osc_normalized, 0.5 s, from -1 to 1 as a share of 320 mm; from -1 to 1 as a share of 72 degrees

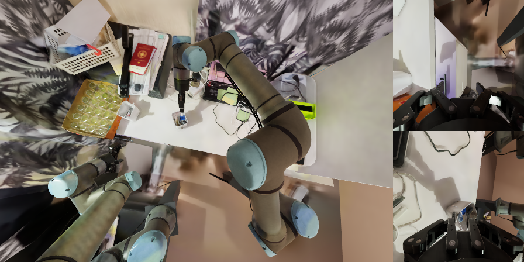R 575 120 95, -60 11 -79, -78 14 61, 29. L 387 498 -3, 35 -13 -93, -87 32 -37, 87. Camera 320 119 720, 18 -10 -98, -15 -99 7

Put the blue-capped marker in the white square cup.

[0.002, 0.001, 0.003, 0.001, 0.001, -0.001, 1.00, 0.000, 0.000, 0.000, 0.000, 0.000, 0.000, -0.99]
